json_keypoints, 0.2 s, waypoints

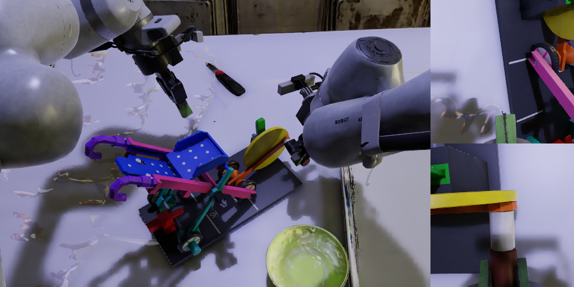R 568 -50 81, 14 27 -95, 58 -80 -15, 21. L 644 204 141, -31 -42 -85, -74 -46 49, 1. Camera -8 13 846, 62 13 -78, 9 -99 -9
{"right": {"points": [551.3, -82.5, 195.7, 556.0, -33.2, 84.5, 579.6, -66.2, 78.4]}, "left": {"points": [680.5, 255.2, 243.6, 636.2, 199.6, 146.4, 651.4, 209.0, 136.3]}}

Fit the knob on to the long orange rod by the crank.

{"right": {"points": [554.1, -83.1, 207.4, 562.4, -41.8, 94.5, 575.0, -58.5, 91.3]}, "left": {"points": [680.0, 254.8, 244.0, 635.9, 199.3, 146.6, 650.6, 208.7, 136.7]}}
